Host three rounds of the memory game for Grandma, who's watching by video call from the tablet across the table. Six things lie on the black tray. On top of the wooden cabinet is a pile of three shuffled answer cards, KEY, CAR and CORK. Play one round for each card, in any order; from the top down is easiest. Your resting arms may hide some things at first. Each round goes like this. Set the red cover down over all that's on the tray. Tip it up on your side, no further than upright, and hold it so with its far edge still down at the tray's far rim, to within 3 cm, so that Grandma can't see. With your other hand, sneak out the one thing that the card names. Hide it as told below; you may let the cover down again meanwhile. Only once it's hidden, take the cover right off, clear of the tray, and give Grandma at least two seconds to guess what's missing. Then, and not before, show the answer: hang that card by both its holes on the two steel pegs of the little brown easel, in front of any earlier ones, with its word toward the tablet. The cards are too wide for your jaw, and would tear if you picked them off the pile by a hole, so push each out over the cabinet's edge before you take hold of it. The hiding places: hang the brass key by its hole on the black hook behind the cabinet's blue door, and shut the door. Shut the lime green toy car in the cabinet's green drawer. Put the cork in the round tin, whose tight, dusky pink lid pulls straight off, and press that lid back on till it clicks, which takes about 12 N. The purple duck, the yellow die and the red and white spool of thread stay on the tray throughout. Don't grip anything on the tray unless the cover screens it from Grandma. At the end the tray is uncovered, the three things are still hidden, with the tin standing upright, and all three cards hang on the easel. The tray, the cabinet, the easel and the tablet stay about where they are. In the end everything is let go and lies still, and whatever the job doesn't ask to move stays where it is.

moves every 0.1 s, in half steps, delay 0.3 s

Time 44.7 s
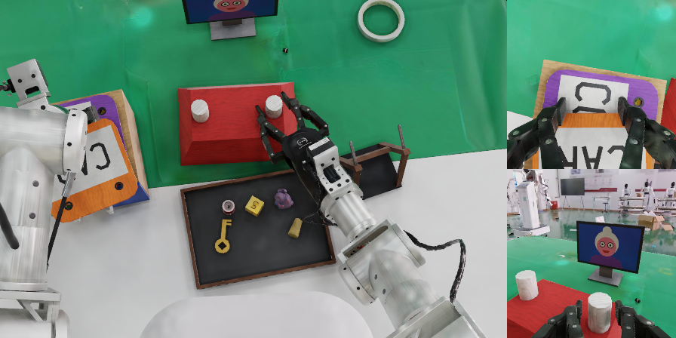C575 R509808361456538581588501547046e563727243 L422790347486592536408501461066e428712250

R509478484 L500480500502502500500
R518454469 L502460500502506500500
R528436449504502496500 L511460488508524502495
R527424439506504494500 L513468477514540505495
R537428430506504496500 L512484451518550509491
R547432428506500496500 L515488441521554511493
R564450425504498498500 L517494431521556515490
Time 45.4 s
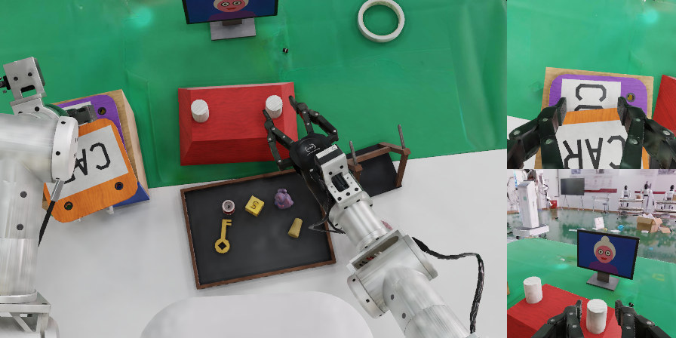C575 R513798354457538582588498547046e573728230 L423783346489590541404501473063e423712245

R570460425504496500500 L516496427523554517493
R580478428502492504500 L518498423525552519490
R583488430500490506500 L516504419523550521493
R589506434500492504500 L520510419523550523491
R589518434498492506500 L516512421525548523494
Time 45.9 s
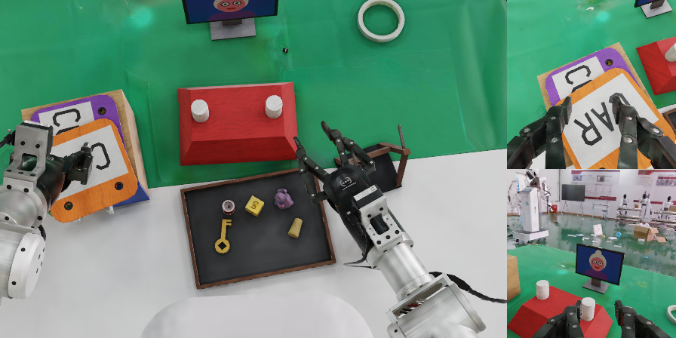C575 R527784337456534584588495548046e589722209 L426779332503579562403488520051e407713214

R593532438498494506500 L518518421525546525491
R595536442498496504500 L514520425527544527494
R593546444498500504500 L513524431527542527491
R595550448498504504500 L511528434529540529494
R590558454500510502500 L509530446531538531492
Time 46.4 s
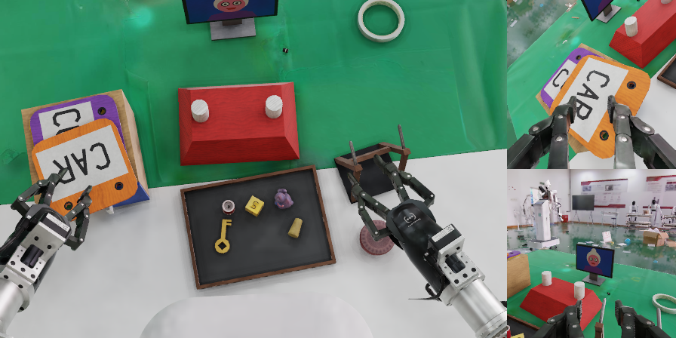C575 R549785322449529581584500554046e604712207 L431779315518562576426457552039e396697188

R586558456502514498500 L508530454531536529494
R551538474500510498500 L508528468533534530495
R520516493 L505526480535534532500
R502498504 L502526496536530534500
L498526508538528534500
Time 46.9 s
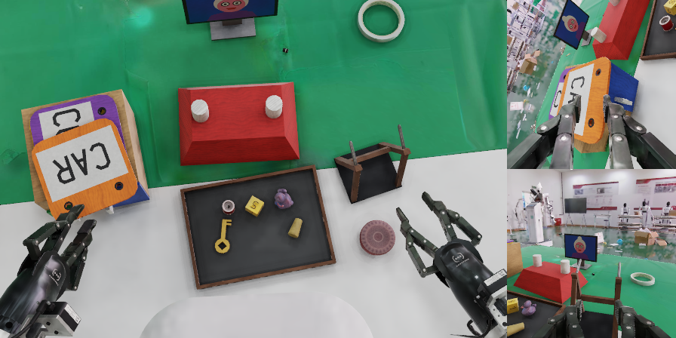C575 R570796310453528584587501549046e601715209 L434783303532545583464424555028e396693183

L499526522541528532500e541578566
L496526532543526532500
L495516526525514519500
L493508516506500504500
L498500506
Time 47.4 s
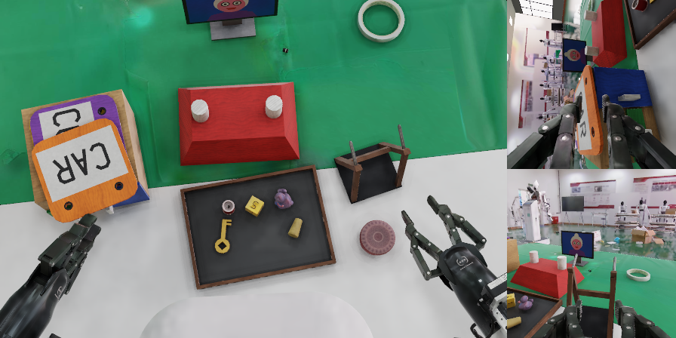C575 R571797310454528584588501548046e600715209 L435790302546527584505404528026e404708190

hold
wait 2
L511504519
L520508535
L524506539
L518508533
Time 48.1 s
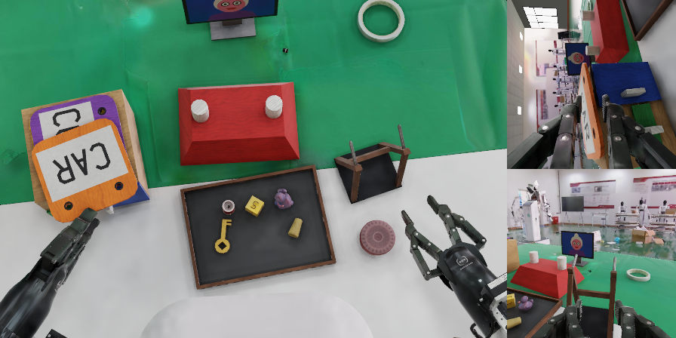C575 R571797310454528584588501548046e600715209 L434792305547524585511403521026e408714198

L511488521500500500492
L505468512500500500492
L504456504500502500487
L506458502500502500490
L504468502500500500482
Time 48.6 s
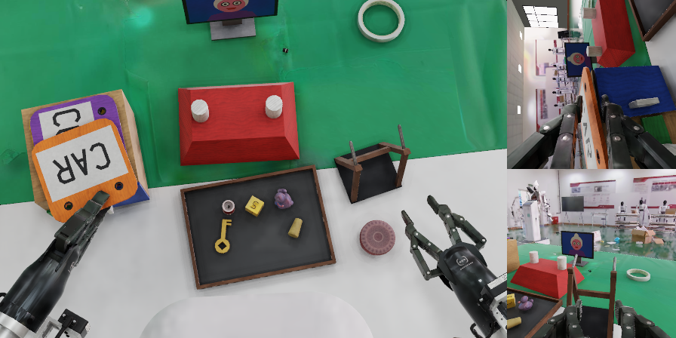C575 R571797310454528584588501548046e600715209 L438791313547524585510403521023e409715201

L502478500500500500487
L500490498500500500494
L498496498
hold
hold
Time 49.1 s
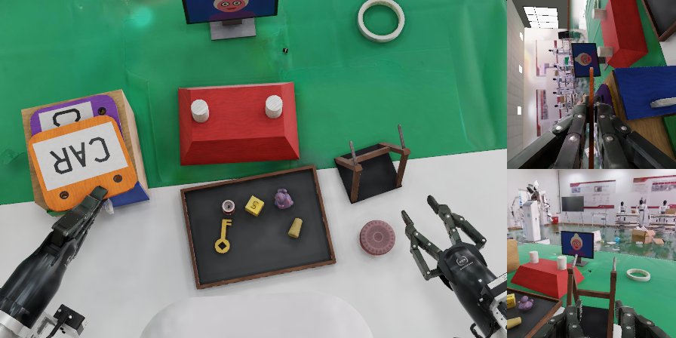C575 R571797310454528584588501548046e600715209 L439784314547524585510403521005e404710196

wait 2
L506482502498500498496
L512466505
L547454516492502492496
L581454524485504483496
L607446531483506481496
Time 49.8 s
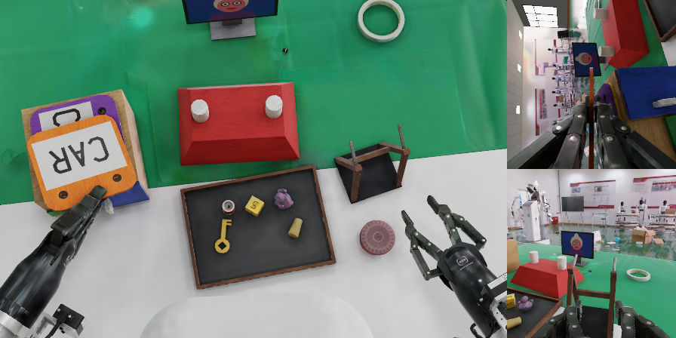C575 R571797310454528584588501548046e600715209 L439782314547524585510403522005e403708195

L610448535483504483496
L614446540485504485496
L614450538487504485496
L614452538487504487496
L616456538487502487496
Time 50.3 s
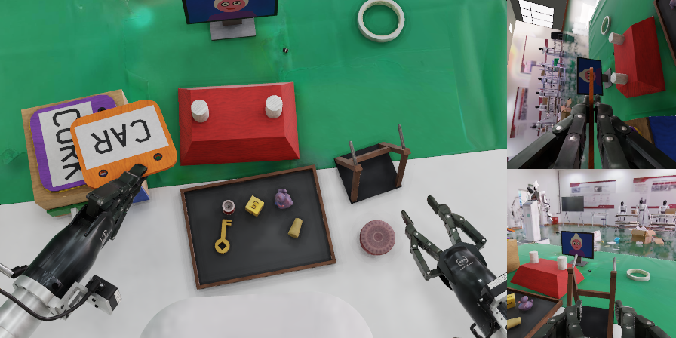C575 R571797310454528584588501548046e600715209 L460771320552530580497407537005e398703197

L618458540487504487496
L620462538487504487496
L618468540486502491496
L622472538484502489496
L622478538484502489496
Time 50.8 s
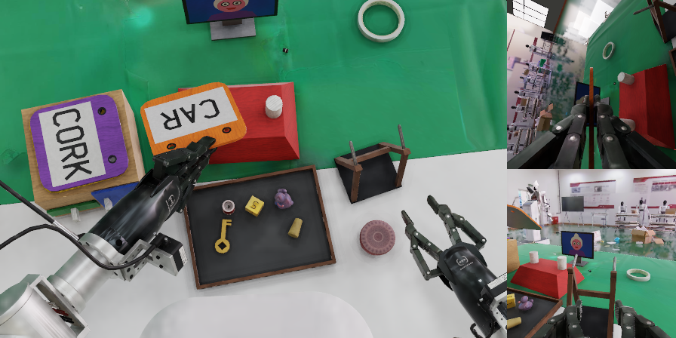C575 R571797310454528584588501548046e600715209 L488763329556536575487415551005e400706212

L618484538486502491496e572536578
L619498534484500491496e585538568
L616506536482498489496
L613522531480500491496
L609536527480500493496
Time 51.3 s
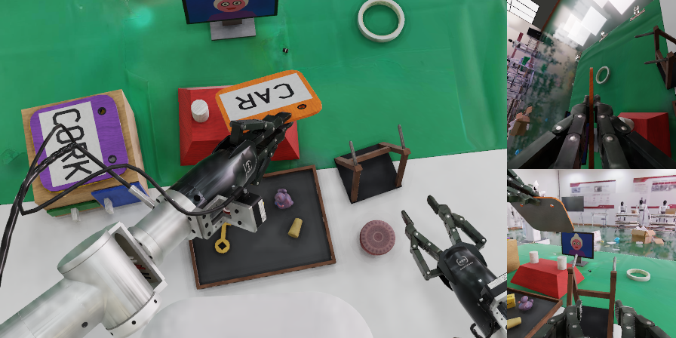C575 R571797310454528584588501548046e600715209 L517760337560542568480425563005e413712232

L599554523480498493496e602518539
L595568515480498493496e603516529
L578586508478496493496
L564594503480496497496
L538570494490498500496
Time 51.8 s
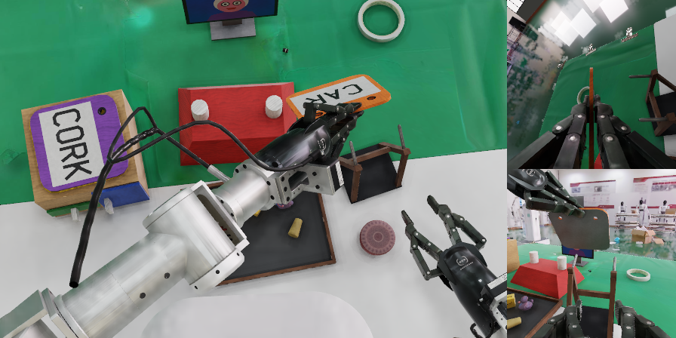C575 R571797310454528584588501548046e600715209 L545768343563548561474439575005e435718246

L525544481496500500496
L509524484
L506510492
hold
hold
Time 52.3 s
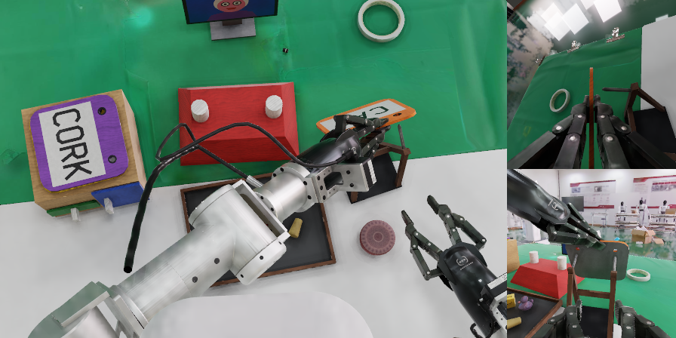C575 R571797310454528584588501548046e600715209 L557784341564553556471449581005e450719249

hold
hold
hold
hold
hold
L500502496
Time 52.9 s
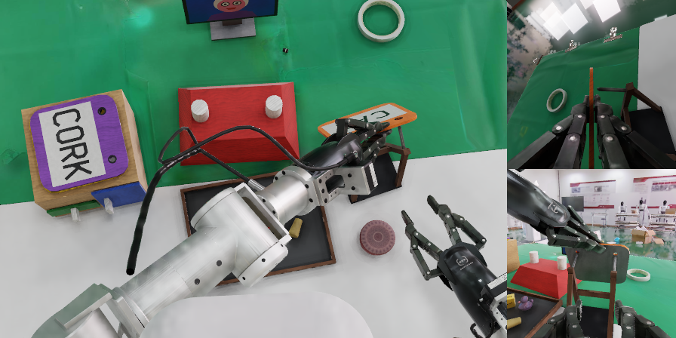C575 R571797310454528584588501548046e600715209 L558785341564553556471449581005e451719248

L500504490
L503508486
L503510486
L503510488
L505508488
L505508488
L505508488
